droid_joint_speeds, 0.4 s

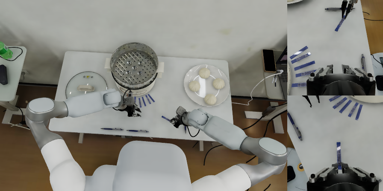R joints 9 29 -77 103 58 -35 -12, 405 -175 54, 17 35 -92, 87 -48 -3, 10. L joints -18 -51 84 -91 -49 21 29, 431 24 73, 1 -50 -86, -100 -1 0, 25. Camera 59 -9 1381, 35 1 -93, 7 -100 1

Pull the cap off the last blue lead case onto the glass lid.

[0.19, 0.52, -0.19, -0.49, -0.62, 0.70, -0.85, 1.00, 0.02, -0.06, 0.00, 0.03, -0.03, 0.01, -0.04, 0.71]
